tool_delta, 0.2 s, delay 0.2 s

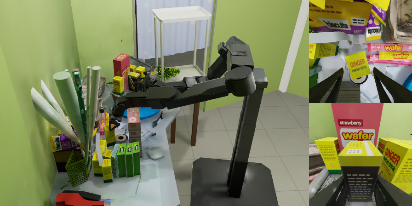R -128 1071 1817, -90 6 43, 43 -2 90, 46. L -261 1150 1445, -42 90 -4, -12 -1 99, 68. Camera 1254, 0 56 83, 100 0 0

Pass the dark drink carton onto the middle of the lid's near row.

R494501498500499500494 L492501508500499500499
